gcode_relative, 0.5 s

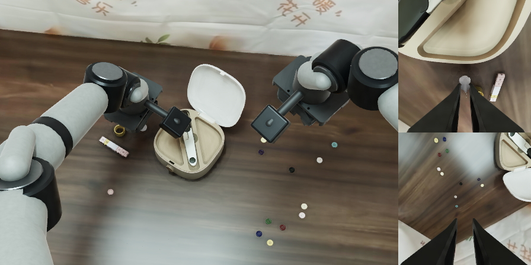R 493 -90 205, 0 0 -100, 64 77 0, 22. L 528 202 33, 0 2 -100, -92 38 1, 13. Camera 21 21 1118, 42 5 -91, 12 -99 0

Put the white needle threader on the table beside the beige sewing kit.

T1 G91 G1 X0.0 Y0.0 Z0.0 A0.0 B0.0 C0.0 S22.2
T2 G91 G1 X0.3 Y-1.7 Z-13.4 A-0.1 B-0.1 C-0.2 S12.6
